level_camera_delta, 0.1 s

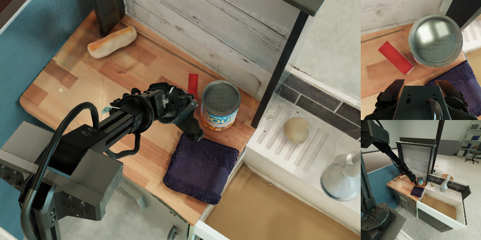R 9 775 277, 31 93 20, 63 -4 -78, 48. Camera 825, 0 94 33, 100 0 0

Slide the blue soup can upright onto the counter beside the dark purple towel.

R484502515509513495501
